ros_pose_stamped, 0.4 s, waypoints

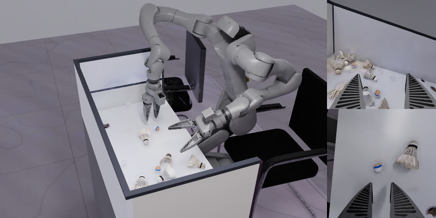R 361 -122 71, 4 -10 -99, 97 24 1, 49. L 362 246 197, 94 -3 -33, 8 -95 31, 118. Camera 846 1424 1231, -28 -78 -56, -94 34 0
right_pose: {position: {x: 0.3606, y: -0.1222, z: 0.0714}, orientation: {x: 0.617, y: 0.785, z: -0.027, w: 0.045}}
right_gripper: {position: 0.0489}
left_pose: {position: {x: 0.3623, y: 0.2459, z: 0.1971}, orientation: {x: 0.806, y: 0.122, z: 0.569, w: 0.106}}
left_gripper: {position: 0.1184}

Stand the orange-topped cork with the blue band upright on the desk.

right_pose: {position: {x: 0.3387, y: -0.0870, z: 0.0524}, orientation: {x: 0.504, y: 0.857, z: -0.051, w: 0.091}}
right_gripper: {position: 0.0491}
